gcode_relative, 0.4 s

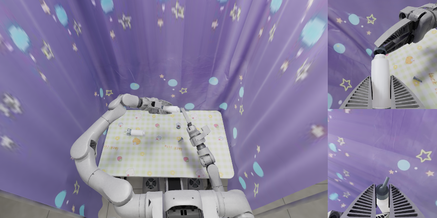R 575 -72 352, 87 37 32, 40 -17 -90, 30. L 605 14 339, 25 -76 -60, -82 16 -54, 44. Camera -117 48 1255, 62 1 -78, -2 -100 -3

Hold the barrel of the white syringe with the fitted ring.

T1 G91 G1 X1.7 Y4.1 Z-1.9 A0.0 B0.0 C0.0 S0.0
T2 G91 G1 X0.0 Y0.0 Z0.0 A0.0 B0.0 C0.0 S0.0
